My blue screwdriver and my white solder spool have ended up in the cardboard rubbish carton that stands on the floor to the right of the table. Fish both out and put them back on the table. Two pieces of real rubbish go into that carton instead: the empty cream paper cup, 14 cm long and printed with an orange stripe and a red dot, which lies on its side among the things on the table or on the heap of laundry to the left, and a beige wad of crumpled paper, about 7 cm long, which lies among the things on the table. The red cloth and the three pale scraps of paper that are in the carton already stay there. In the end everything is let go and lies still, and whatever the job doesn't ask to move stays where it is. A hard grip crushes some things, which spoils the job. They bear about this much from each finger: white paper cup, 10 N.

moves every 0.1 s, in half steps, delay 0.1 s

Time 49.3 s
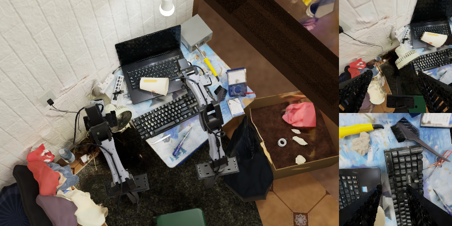C572 R530999454523597511530503405056 L419955396489585552598501520093

R542482566517522490500
R544486566517522492513
R542488574519524493513
R541488584521526493507
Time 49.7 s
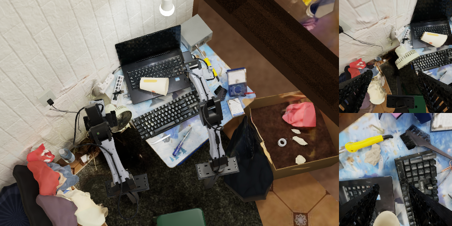C572 R534999465523596514521509403068 L419955396489585552598501520093

R542490567517524492500
R541488553515522490509
R536484543513518489509
R532482542513518489505
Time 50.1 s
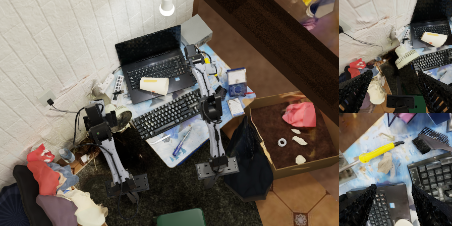C572 R537999474523596517512515402076 L419955396489585552598501520093

R533484538513516491500
R533486530511516491500
R530484525509514490500
R525482521509512490500
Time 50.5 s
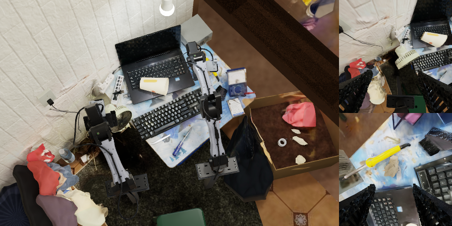C572 R539999479523595519508518402077 L419955396489585552598501520093

R526482520509512490500
R526482518507512489500
R529482523509512490500
R528484520507512489500
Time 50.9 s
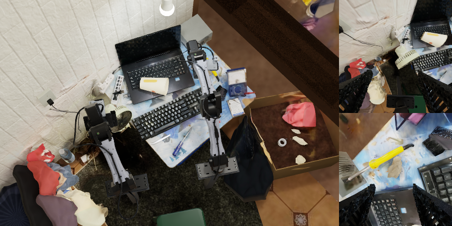C572 R539999482523595520506520402077 L419955396489585552598501520093

R526484511505510489500
R525482509505510489500
R522482504505508489500
R522480504507508489500
